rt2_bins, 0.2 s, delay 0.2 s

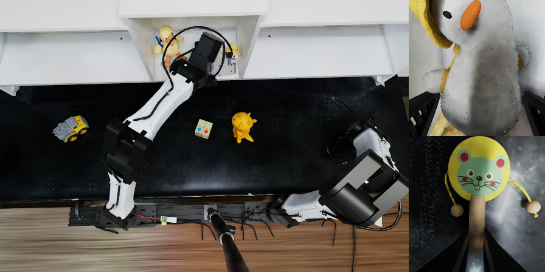R 207 -473 14, 3 -12 -99, -97 -24 0, 14. L 499 -42 133, 63 -23 -74, -77 -3 -64, 91. Camera 53 -1 870, 25 -2 -97, -3 -100 2

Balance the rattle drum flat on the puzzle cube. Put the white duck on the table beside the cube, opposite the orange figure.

0 130 126 140 127 127 128 255 128 128 128 128 128 129 174
